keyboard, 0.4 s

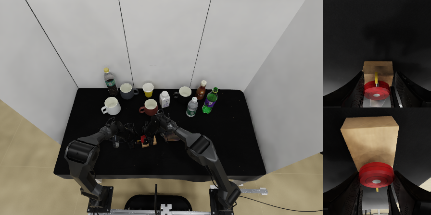R -79 1002 398, -38 91 -12, 22 -4 -98, 51. L -127 1004 392, 41 91 9, -22 1 97, 49. Camera 1064, 2 85 52, 100 -2 0

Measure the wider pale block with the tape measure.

R> x21 L> x49
